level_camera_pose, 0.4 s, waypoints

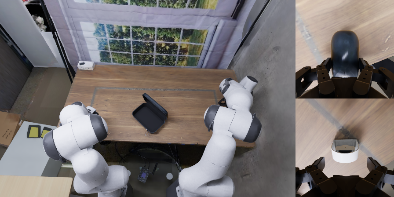R 569 1128 594, -19 97 -18, 67 -1 -74, 85. L -393 1190 489, 1 100 0, 89 -1 -46, 56. Camera 1251, 1 85 53, 100 -1 0
R642782399481597482567499426085 L402797372501600500589499454056

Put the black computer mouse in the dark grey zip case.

L417787374506600501597495478016
